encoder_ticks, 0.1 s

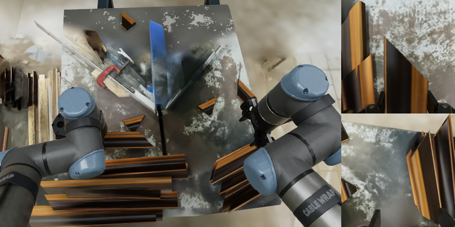R joints -65 -77 -124 -69 93 103, 387 -234 190, -1 6 -100, -98 -20 0, 78. L joints -81 -91 -129 -50 90 -79, 423 215 86, 1 0 -100, 100 -3 1, 56. Camera 171 52 939, 36 -8 -93, -8 -100 5
1304,1177,638,1267,3107,3219,78,1127,1014,577,1483,3073,1144,56

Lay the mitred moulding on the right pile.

1382,1098,680,1338,3157,3397,78,970,983,658,1432,3073,996,16
